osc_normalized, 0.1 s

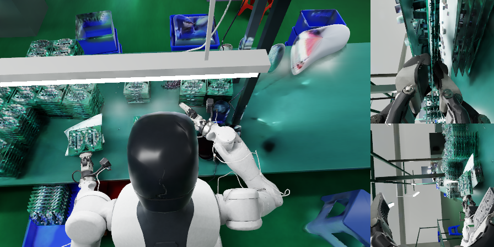R 447 -61 361, 68 73 -9, -6 -6 -100, 120. L 375 457 101, 98 19 -4, -4 -1 -100, 3. Camera -111 -48 1216, 50 -3 -87, -5 -100 0

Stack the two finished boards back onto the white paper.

[0.000, 0.000, 0.000, 0.000, 0.000, 0.000, -1.00, 0.091, 0.057, 0.006, 0.004, 0.001, 0.028, 1.00]
